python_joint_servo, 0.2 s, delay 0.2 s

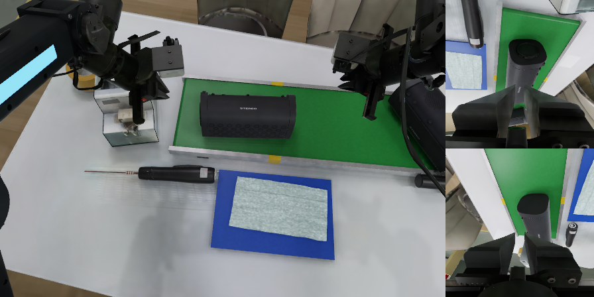R joints -3 135 120 -55 -26 -80, 534 -203 250, 30 42 -85, -95 21 -23, 14. L joints -3 128 104 -51 27 73, 484 149 236, 20 -46 -86, 97 20 11, 11. Camera 141 3 760, 41 3 -91, 9 -100 0
right.servo_j([-0.054, 2.364, 2.086, -0.964, -0.452, -1.397])
right.gripper.move(0.014)
left.servo_j([-0.051, 2.235, 1.816, -0.891, 0.466, 1.276])
left.gripper.move(0.011)

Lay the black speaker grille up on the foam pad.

right.servo_j([-0.045, 2.602, 2.296, -1.084, -0.515, -1.547])
right.gripper.move(0.008)
left.servo_j([-0.056, 2.482, 2.041, -0.996, 0.530, 1.395])
left.gripper.move(0.008)
